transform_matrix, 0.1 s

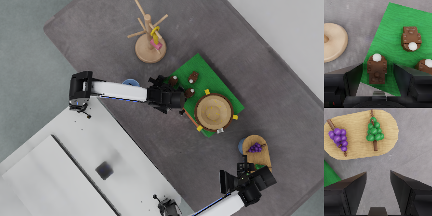R 331 -379 188, 24 -8 -97, -64 -76 -9, 43. L 373 86 115, 60 21 -77, 31 -95 -2, 54. Camera 176 -70 1286, 7 9 -99, 75 -66 0
right matrix: 0.730 -0.640 0.241 0.331 -0.641 -0.763 -0.084 -0.379 0.238 -0.093 -0.967 0.188; gripper: 0.043
left matrix: 0.735 0.313 0.601 0.373 0.229 -0.949 0.215 0.086 0.638 -0.020 -0.770 0.115; gripper: 0.054

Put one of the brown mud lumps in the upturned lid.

right matrix: 0.720 -0.652 0.239 0.326 -0.657 -0.751 -0.069 -0.374 0.225 -0.107 -0.968 0.185; gripper: 0.042
left matrix: 0.736 0.313 0.600 0.373 0.229 -0.949 0.214 0.086 0.637 -0.020 -0.771 0.115
